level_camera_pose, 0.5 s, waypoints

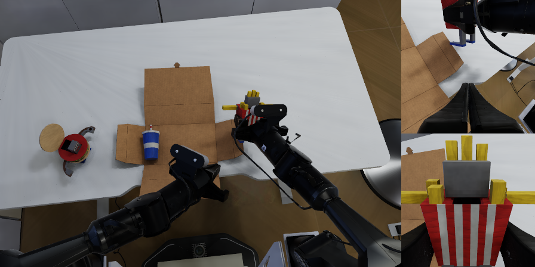R 119 722 315, -28 61 74, 96 25 15, 60. L 26 680 168, 55 65 52, 82 -30 -49, 0. Camera 854, -1 93 36, 100 1 0
R530681329472561574596525515060 L507670292555565552582470451000

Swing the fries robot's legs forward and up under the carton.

R514670320438540567576550541020 L506670292555565552581470450000
